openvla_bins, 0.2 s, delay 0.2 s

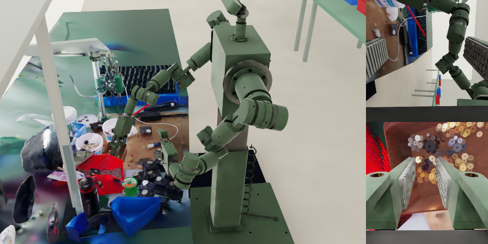R -338 163 1963, -35 89 29, 38 -15 91, 24. L -97 73 1684, -28 -40 87, 1 -91 -42, 83. Base. Head 0 55. Camera 1288, 0 -83 -56

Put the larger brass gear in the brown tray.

134 107 119 128 128 128 77 128 128 128 128 128 128 255 128 128 128 128 128
